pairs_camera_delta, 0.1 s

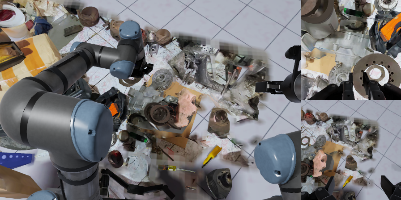R 361 -31 700, 5 0 100, 100 6 -5, 87. L -49 -116 1111, 7 39 92, -98 -14 13, 23. Camera 1280, 1 -43 -90

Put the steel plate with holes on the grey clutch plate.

L: position x=-15 y=-52 z=+115 rotation rx=-1.7 ry=-10.7 rz=-20.3 grip=-23
